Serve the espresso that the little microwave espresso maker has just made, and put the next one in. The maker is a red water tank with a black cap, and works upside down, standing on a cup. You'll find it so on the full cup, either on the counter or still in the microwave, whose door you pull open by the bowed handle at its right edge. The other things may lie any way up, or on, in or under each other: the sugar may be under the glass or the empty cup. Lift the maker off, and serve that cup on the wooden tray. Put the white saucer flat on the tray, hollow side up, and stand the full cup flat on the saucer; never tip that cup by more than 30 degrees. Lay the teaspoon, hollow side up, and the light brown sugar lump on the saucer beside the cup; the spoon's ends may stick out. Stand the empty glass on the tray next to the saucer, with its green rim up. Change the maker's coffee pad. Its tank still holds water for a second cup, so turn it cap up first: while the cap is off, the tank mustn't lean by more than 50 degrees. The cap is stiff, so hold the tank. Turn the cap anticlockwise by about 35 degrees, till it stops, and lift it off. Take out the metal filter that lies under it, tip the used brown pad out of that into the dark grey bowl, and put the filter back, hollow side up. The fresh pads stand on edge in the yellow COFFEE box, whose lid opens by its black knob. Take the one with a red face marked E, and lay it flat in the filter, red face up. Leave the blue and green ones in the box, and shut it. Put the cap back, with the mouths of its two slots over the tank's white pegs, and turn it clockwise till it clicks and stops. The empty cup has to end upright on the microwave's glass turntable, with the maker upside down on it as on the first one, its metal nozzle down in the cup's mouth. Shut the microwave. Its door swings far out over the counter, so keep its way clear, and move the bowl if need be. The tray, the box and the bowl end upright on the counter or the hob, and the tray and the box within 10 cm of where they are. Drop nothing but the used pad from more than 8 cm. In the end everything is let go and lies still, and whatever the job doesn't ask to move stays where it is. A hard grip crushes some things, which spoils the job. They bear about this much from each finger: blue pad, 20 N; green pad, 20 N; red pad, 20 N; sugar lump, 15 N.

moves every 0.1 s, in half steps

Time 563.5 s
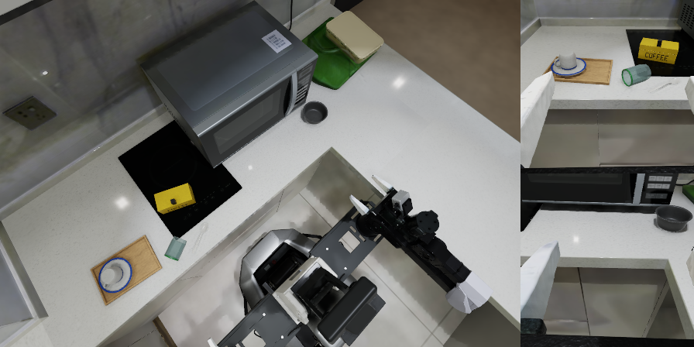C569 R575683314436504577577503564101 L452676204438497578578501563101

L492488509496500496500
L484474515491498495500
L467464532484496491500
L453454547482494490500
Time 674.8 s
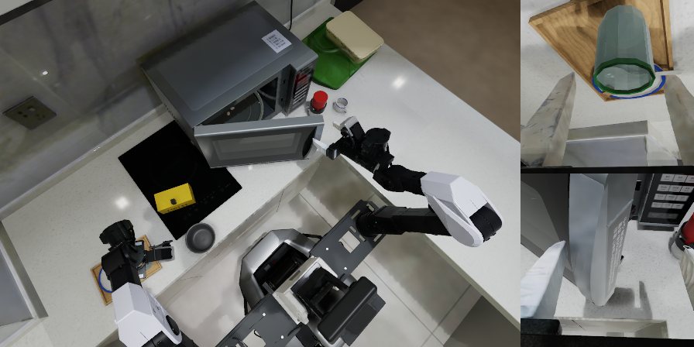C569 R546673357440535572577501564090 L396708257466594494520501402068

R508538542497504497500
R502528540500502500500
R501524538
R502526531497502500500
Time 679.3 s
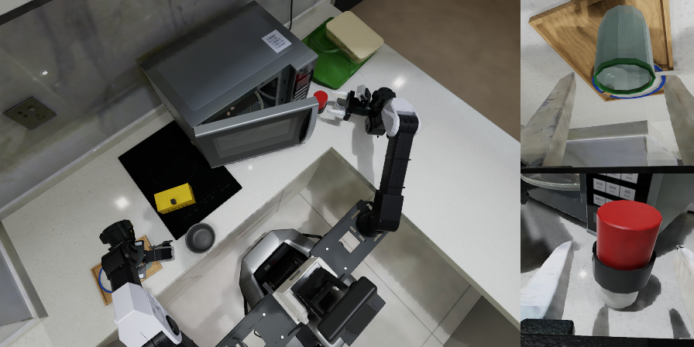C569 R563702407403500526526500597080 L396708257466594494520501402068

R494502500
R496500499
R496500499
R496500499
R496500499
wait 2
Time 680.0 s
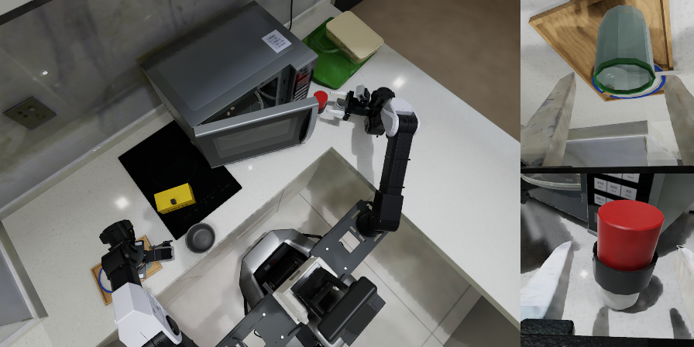C569 R562702407403500525525500597080 L396708257466594494520501402068

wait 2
R486502504
R475504507500502497500
R478502504
R480498504
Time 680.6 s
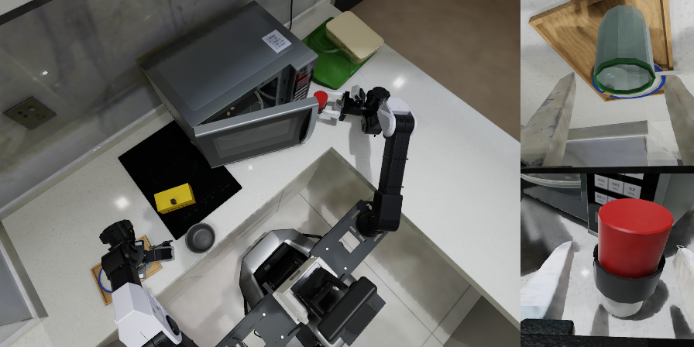C569 R558704407403501525525501597080 L396708257466594494520501402068

R482498508500504500500
R479500508
R482500505500502497500
R485500505
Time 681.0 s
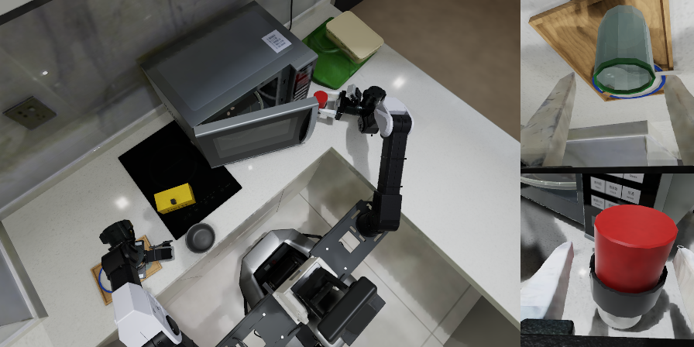C569 R555704409404502527527501596080 L396708257466594494520501402068

R485498505
R485498505501502499500
R488498505
R495498503500502500460
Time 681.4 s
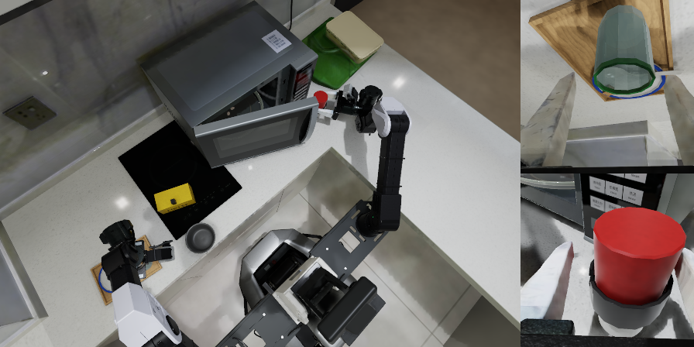C569 R552705409404503527527501596073 L396708257466594494520501402068

R499498504500502500460
R500498503501502499460
R500496500501502499460
R500496500500502500460
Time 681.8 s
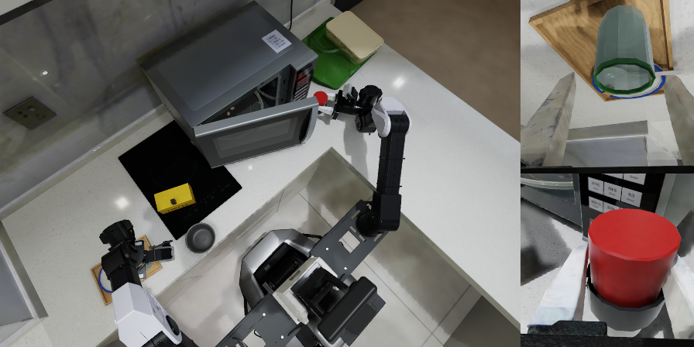C569 R552704409404503528528500596056 L396708257466594494520501402068

R501498501500502500460
hold
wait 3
R500474500 L515494508504494496500
R500448500 L531488514509490492500
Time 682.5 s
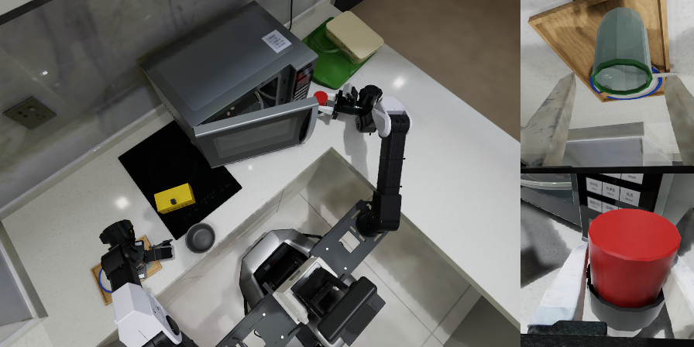C569 R552704409404504529529503596056 L398708257468595494524502403068

R502436489489502501490 L547478525516488490500
R503434479479504500490 L561470530519486487500
R503446479484504500490 L548472524514490491500
R504448469484504500490 L547474523514490491506
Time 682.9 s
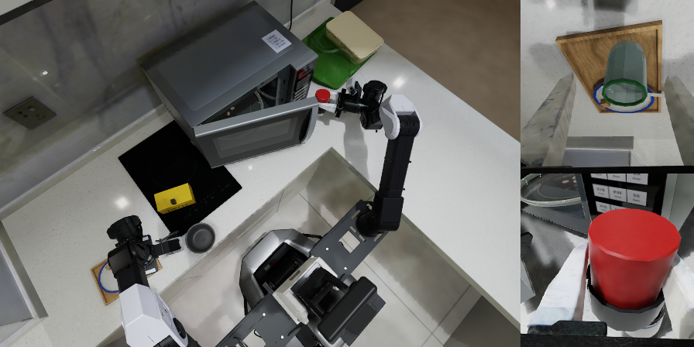C569 R553697406405509531532518593056 L408704262476597501534510406069

R504456456479504500490 L556470528519484487506
R505460459482502500490 L551472524515488489500
R508458454483504498490 L553470525515490489500
R509462444477506499490 L557470529518484486500
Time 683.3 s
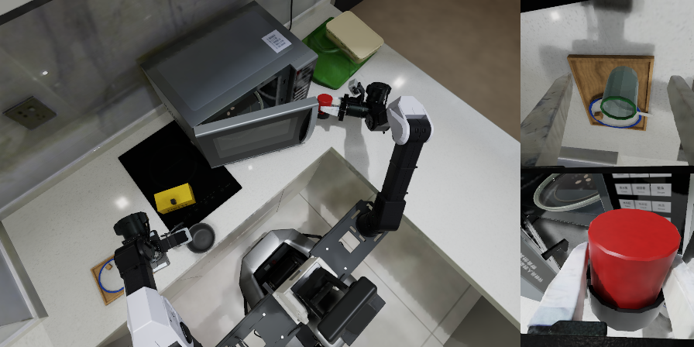C569 R553694397406516531535535587056 L418699267484598510546516413073

R507464450484504500490 L550474525514488491500
R507462447484504500490 L550470525514490491506
R509466439477504499490 L557468529518486486506
R509468444482504500490 L548470527515488489500
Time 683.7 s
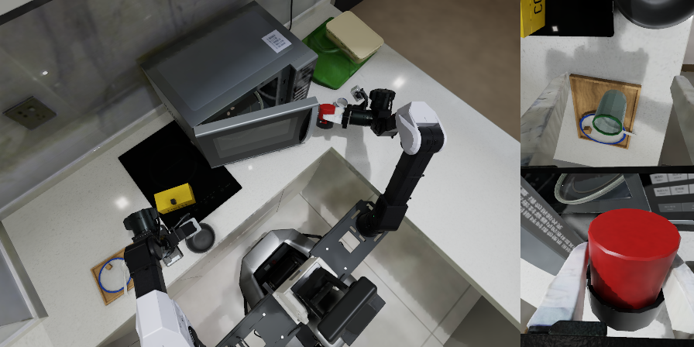C569 R554692385408523530538550578056 L428694272491598519557520420078

R509466447483504501490 L551470527515488489508
R509470436477506501490 L559468530518484486508
R506474444482506500490 L551472527515490489500
R505470443483504498490 L551472527515490489500
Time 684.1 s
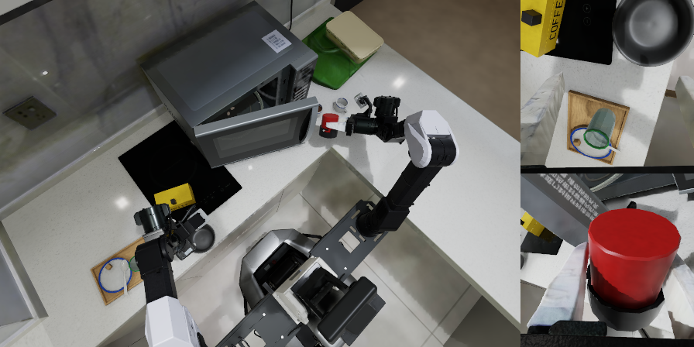C569 R555690374409530529541562566056 L438688278497596528567523429085

R505472437477504499490 L557472529516484485500
R502474446482504503490 L551476524513490488500
R499474446482504503490 L551474524515490486500
R496478438476506500490 L557472529517484483500
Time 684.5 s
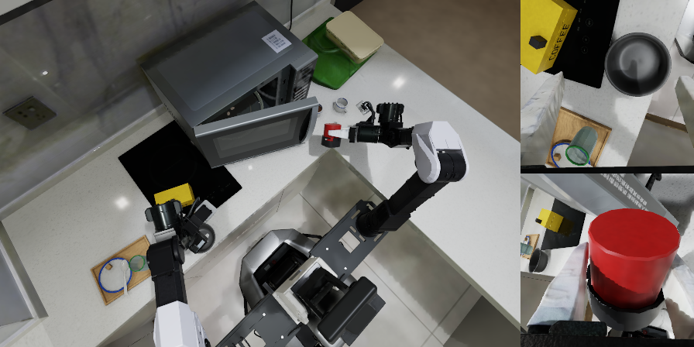C569 R556688363410535527544574551056 L447684283503593538577522440085

R494480449482504500490 L548478524513490488500
R487480451482500500490 L548482527513488488500
R478484446472502499490 L555484535516480482500
R461488441467500501490 L555500541517482481500
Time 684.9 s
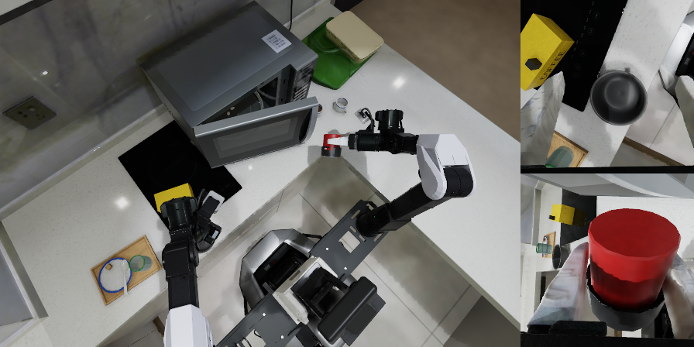C569 R553687353412542521547582531056 L457680290507587549587519454085

R448488444469498502490 L544516541514484481500
R461490463485496502490 L524520524506492487500
R458494463487496502490 L510514506
R449498458479498503490 L503506500
